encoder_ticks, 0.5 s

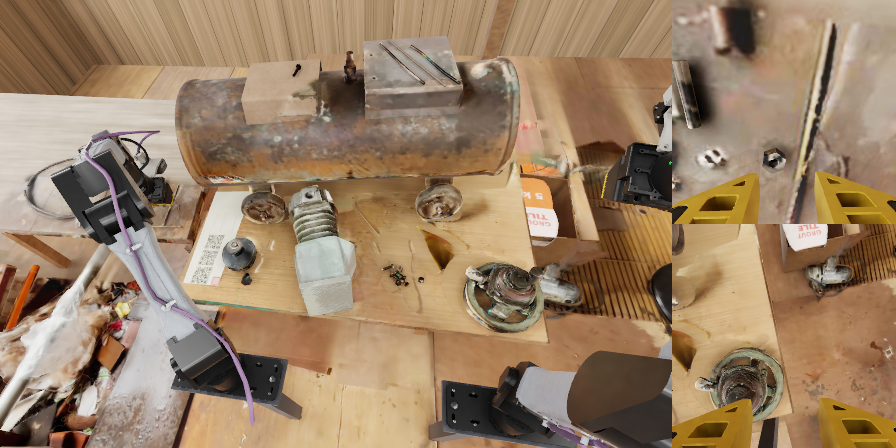R joints -24 77 96 -84 -5 -12, 254 -350 297, 43 -10 -90, -20 -98 1, 29. L joints 42 147 121 -53 7 31, 409 592 -30, 22 3 -97, 18 -98 1, 24. Camera -90 -20 694, 54 14 -83, 14 -99 -7
1772,2921,3140,1096,1989,1912,29,2527,3726,3429,1447,2131,2401,24

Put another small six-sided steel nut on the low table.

1772,2921,3140,1096,1989,1912,29,2554,3414,3165,1440,2118,2319,23
